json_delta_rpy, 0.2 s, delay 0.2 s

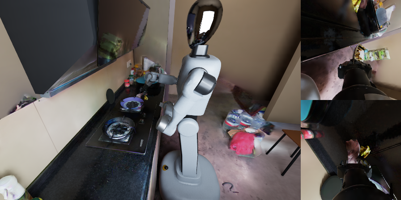R 478 -484 39, 49 -4 -87, -73 53 -44, 46. L 142 -398 -52, 0 -81 -58, -31 -55 77, 4. Camera 147 849 728, 14 -87 -48, -99 -16 0

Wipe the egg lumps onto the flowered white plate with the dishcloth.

{"right": {"position": {"x": -10.8, "y": 2.2, "z": 0.2}, "rotation": {"roll": -0.2, "pitch": 0.0, "yaw": 1.3}, "grip": 0.01}, "left": {"grip": 0.00}}
